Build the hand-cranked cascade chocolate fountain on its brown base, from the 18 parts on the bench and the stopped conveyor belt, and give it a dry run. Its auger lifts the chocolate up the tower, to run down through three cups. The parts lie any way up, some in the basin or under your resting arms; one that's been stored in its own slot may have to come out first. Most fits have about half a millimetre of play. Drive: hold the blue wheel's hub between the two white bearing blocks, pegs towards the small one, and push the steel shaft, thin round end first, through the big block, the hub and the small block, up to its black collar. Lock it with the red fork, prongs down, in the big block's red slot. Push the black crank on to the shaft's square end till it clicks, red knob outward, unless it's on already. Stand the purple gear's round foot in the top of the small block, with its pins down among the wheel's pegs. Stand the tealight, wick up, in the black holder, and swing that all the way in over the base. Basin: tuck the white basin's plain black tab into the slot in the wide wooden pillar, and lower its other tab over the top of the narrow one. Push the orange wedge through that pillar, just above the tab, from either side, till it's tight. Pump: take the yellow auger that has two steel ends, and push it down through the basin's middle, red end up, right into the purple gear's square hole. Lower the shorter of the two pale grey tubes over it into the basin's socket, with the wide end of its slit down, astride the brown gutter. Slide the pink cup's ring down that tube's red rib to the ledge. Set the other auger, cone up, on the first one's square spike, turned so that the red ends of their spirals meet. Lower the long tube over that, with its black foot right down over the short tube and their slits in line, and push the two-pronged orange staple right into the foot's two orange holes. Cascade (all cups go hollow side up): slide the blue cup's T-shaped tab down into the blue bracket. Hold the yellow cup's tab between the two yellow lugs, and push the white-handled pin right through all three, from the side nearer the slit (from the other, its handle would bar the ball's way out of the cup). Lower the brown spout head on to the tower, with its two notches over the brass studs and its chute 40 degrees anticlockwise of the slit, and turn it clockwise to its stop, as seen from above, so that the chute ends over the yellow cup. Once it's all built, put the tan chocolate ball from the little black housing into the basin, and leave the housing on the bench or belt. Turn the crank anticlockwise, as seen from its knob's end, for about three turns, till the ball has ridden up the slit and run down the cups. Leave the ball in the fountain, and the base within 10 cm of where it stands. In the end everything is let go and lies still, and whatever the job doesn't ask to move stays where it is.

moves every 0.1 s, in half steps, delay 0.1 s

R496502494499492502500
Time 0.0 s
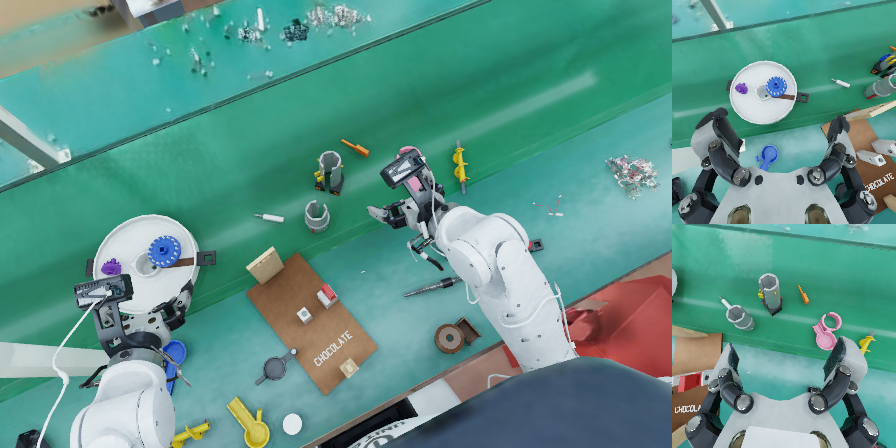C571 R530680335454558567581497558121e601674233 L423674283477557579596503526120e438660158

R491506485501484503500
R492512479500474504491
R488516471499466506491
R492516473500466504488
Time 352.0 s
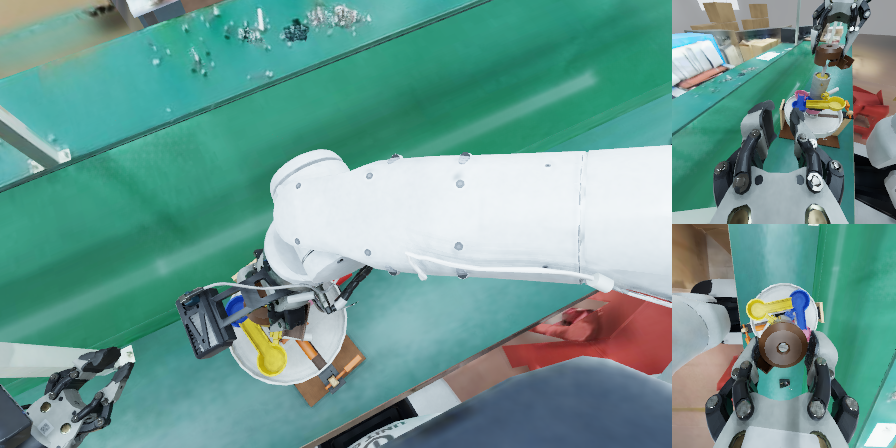C571 R478640271461590481453499589065e568543265 L431643254563508577578501437019e408583150

R503512497
R502510501
R502514501
R504516502
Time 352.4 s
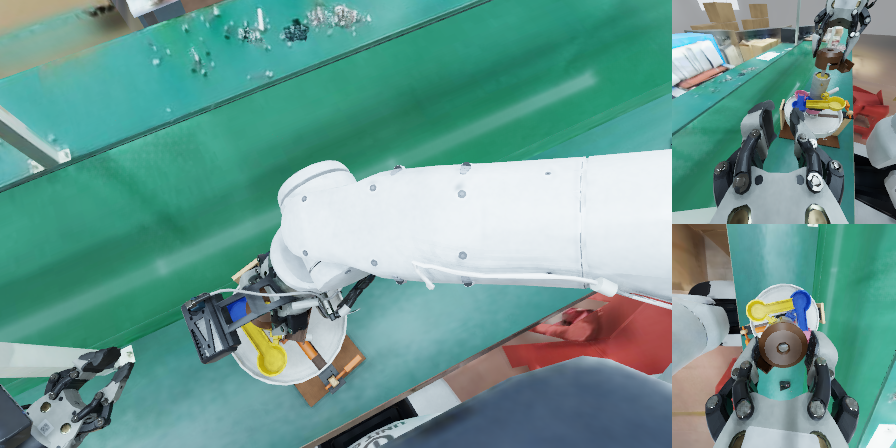C571 R478642271460590482454497589065e568543265 L431643254563508577578501437019e408583150

R504516500
R504514500
R503516499
R502514501
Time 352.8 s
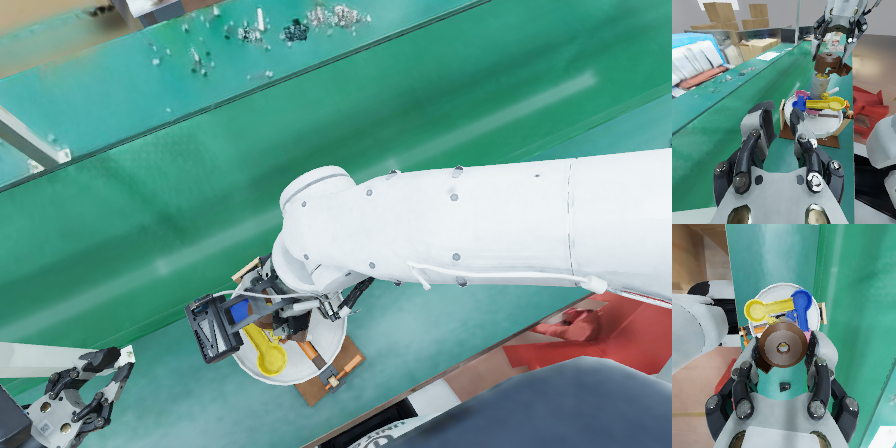C571 R478644270460590482454497589065e567544266 L431643254563508577578501437019e408583150

R504516502
R504516502
R504516500
R503514499e501508513
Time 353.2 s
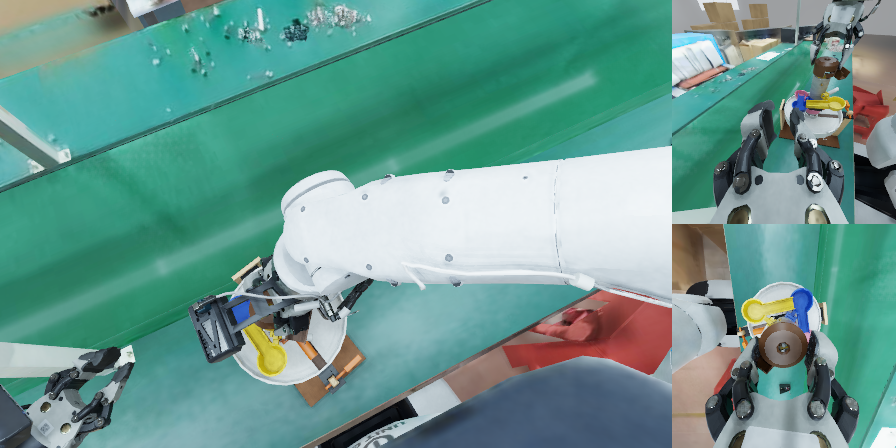C571 R478647271460590482454498589065e566545267 L431643254563508577578501437019e408583150

R504514502e501508513
R503512499
R503512499
R503516499
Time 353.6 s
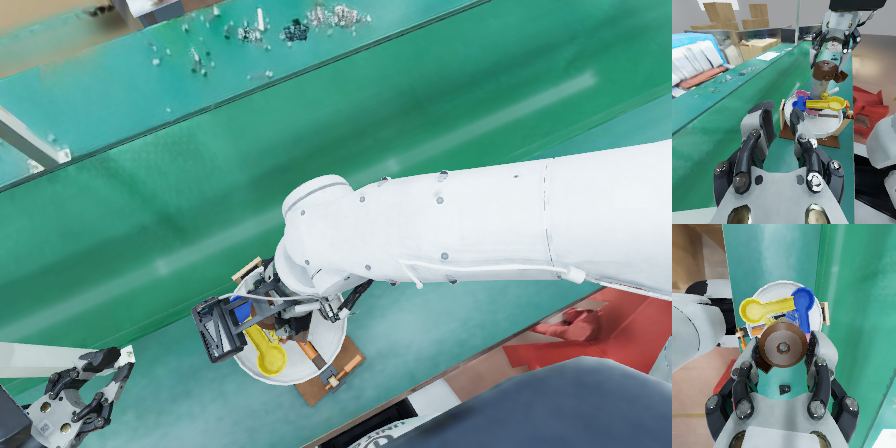C571 R478649271460590482454497589065e566546269 L431643254563508577578501437019e408583150

R503518499
R504512500
R504510500
R503510499
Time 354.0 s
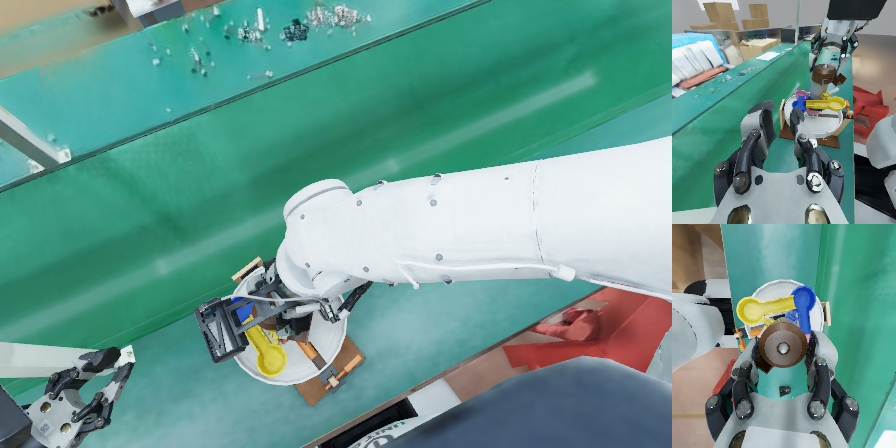C571 R478651271460590482454497589065e565547270 L431643254563508577578501437019e408583150

R503514499
R503516499
R504514500
R504514500
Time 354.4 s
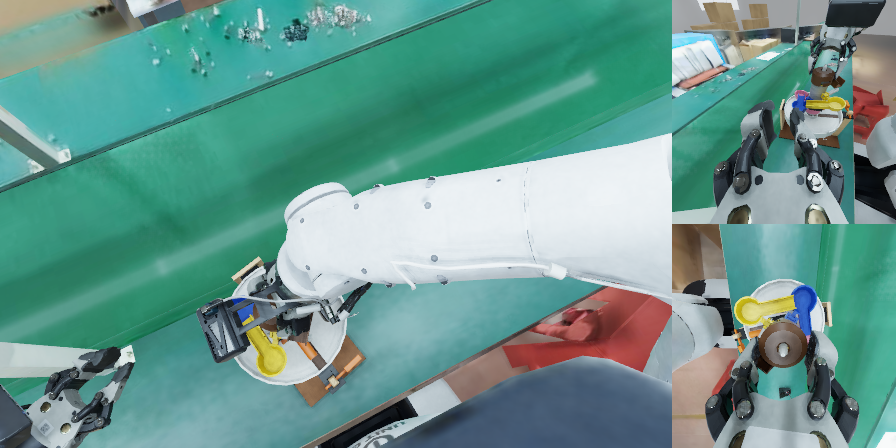C571 R478653271460590482454497589065e564548270 L431643254563508577578501437019e408583150

R503516499
R503514499
R503508499e502508512
R504504500e504506510
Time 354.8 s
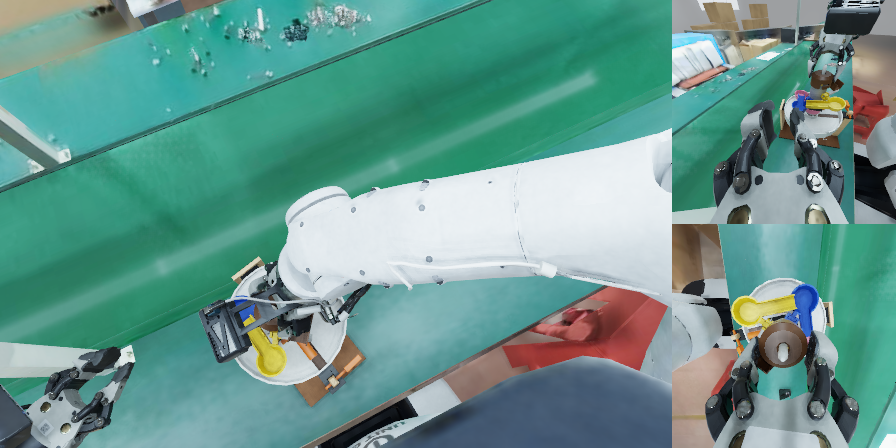C571 R478655271460590482454497589065e564549271 L431643254563508577578501437019e408583150

R504504500
R504504500
R504504500
R504504500
R504504500
R504504500
R503502499500508500490
R500500500500516500490
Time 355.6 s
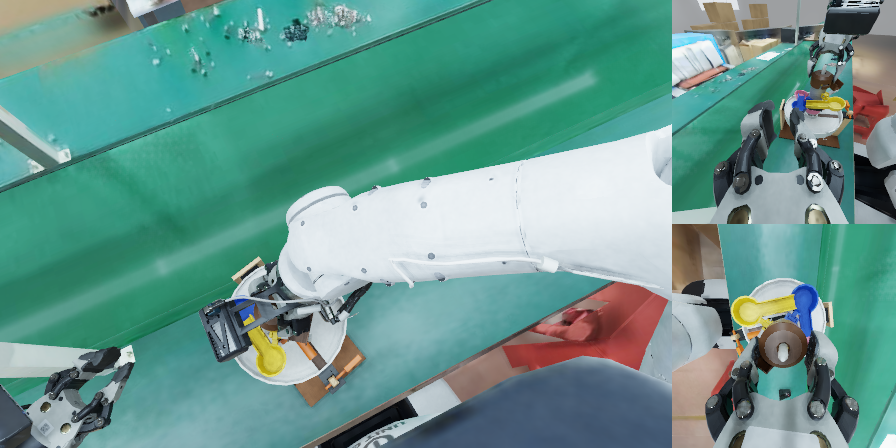C571 R478655271459589483456497590065e564549272 L431643254563508577578501437019e408583150

R503500499500520500490
R503500499500522500490
R503500497500524500490
R503502497501524498490
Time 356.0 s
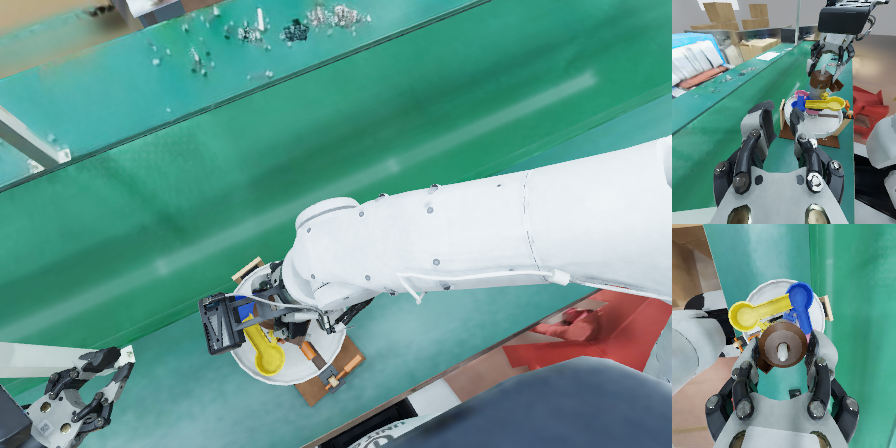C571 R478655272456589489470497595065e565547270 L431643254563508577578501437019e408583150

R503502497501524498490
R503500499500524500490e506498501
R503500497500524500490e507500505
R502500496500526500490
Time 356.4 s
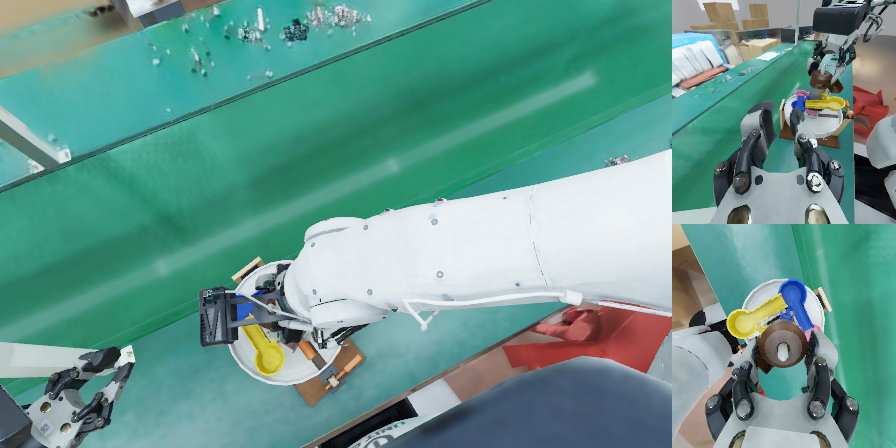C571 R478655272455589498488496599065e565546268 L431643254563508577578501437019e408583150

R502500496500524500490
R503500497500524500490
R503500499500524500490
R501500498500524500490
